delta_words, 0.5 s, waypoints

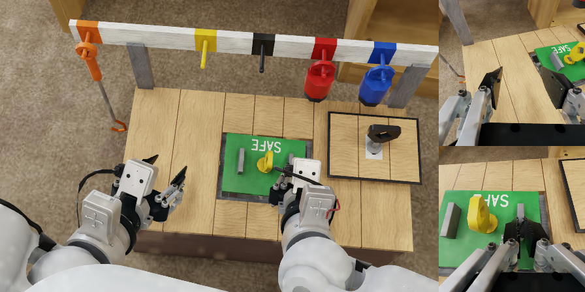R 126 928 357, 1 64 76, 99 8 -8, 8. L -80 842 326, 35 57 74, 91 -1 -42, 51. Camera 1184, 0 92 39, 100 0 0

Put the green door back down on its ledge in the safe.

R right 6 down 12 near 3 tipaway 0 close 8 L tipaway 0 open 1
